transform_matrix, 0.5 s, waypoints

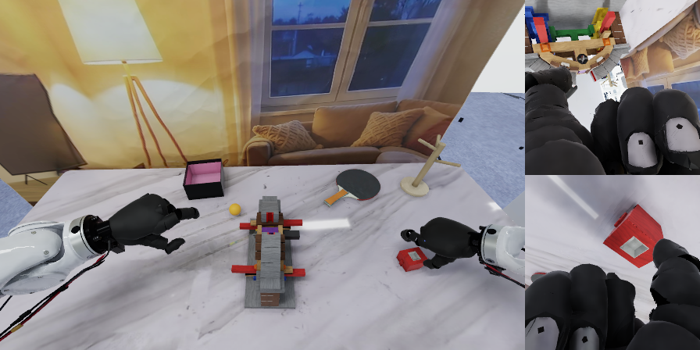R 449 -410 73, 0 0 -100, -98 -20 0, 52, tips -67 -100 192, -56 -165 207, -50 -116 104, -25 -109 113, -14 -106 107. L 438 163 204, 10 -72 -68, 65 -48 60, 47, tips -30 109 212, -16 159 215, -23 116 122, -2 109 119, 11 106 112. Camera 164 -9 619, 72 1 -69, 0 -100 -2
right matrix: 0.203 -0.979 -0.002 0.449 -0.979 -0.203 0.001 -0.410 -0.001 0.002 -1.000 0.073; gripper: 0.052; thumb: -0.067 -0.100 0.192; index: -0.056 -0.165 0.207; middle: -0.050 -0.116 0.104; ring: -0.025 -0.109 0.113; little: -0.014 -0.106 0.107
left matrix: 0.757 0.646 0.097 0.438 0.499 -0.476 -0.724 0.163 -0.422 0.597 -0.683 0.204; gripper: 0.047; thumb: -0.030 0.109 0.212; index: -0.016 0.159 0.215; middle: -0.023 0.116 0.122; ring: -0.002 0.109 0.119; little: 0.011 0.106 0.112

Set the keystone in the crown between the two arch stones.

right matrix: 0.203 -0.979 -0.002 0.447 -0.979 -0.203 0.001 -0.410 -0.002 0.002 -1.000 0.023; gripper: 0.054; thumb: -0.067 -0.101 0.192
left matrix: 0.754 0.649 0.097 0.438 0.501 -0.474 -0.724 0.164 -0.424 0.595 -0.683 0.203; gripper: 0.050; thumb: -0.030 0.110 0.212; index: -0.015 0.158 0.214; little: 0.011 0.106 0.111
